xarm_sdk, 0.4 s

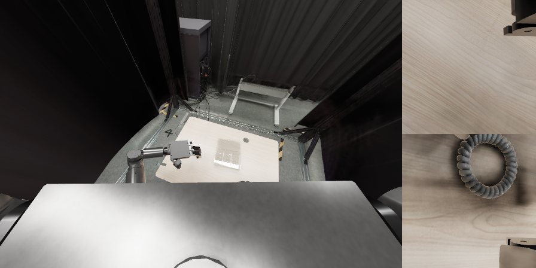R 124 -230 29, -13 22 -97, -75 -66 -5, 52, tips -60 -61 140, -72 -121 139, -48 -139 137, -5 -90 64. L 333 90 131, -9 15 -98, 64 -75 -17, 108, tips -60 56 144, -86 177 130, -64 203 126, -11 105 32. Base. Camera 59 -1 797, 57 0 -82, -1 -100 0
right.set_servo_cartesian([123.8, -230.3, 29.1, -177.1, 14.7, -48.0])
right.set_gripper_position(354)
right.move_thumb(-59.6, -61.4, 140.0)
right.move_index(-71.9, -120.7, 138.9)
right.move_middle(-48.2, -139.2, 137.3)
right.move_ring(-5.4, -89.6, 63.5)
left.set_servo_cartesian([332.7, 89.8, 131.3, -170.1, -1.7, 40.0])
left.set_gripper_position(712)
left.move_thumb(-60.3, 56.1, 144.0)
left.move_index(-85.6, 176.9, 129.6)
left.move_middle(-63.9, 203.1, 125.8)
left.move_ring(-11.1, 104.5, 32.0)
base.move(0.0, 0.0, 0.0)

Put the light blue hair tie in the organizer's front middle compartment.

right.set_servo_cartesian([122.7, -230.0, 14.2, -176.6, 14.8, -48.0])
right.set_gripper_position(338)
right.move_thumb(-59.6, -61.8, 139.7)
right.move_index(-71.8, -120.5, 138.8)
right.move_middle(-48.1, -139.0, 137.2)
right.move_ring(-5.4, -89.7, 63.8)
left.set_servo_cartesian([332.7, 89.9, 131.3, -170.1, -1.7, 40.0])
left.set_gripper_position(722)
left.move_index(-85.7, 177.1, 129.6)
left.move_middle(-64.2, 203.5, 125.7)
left.move_ring(-11.0, 104.5, 32.2)
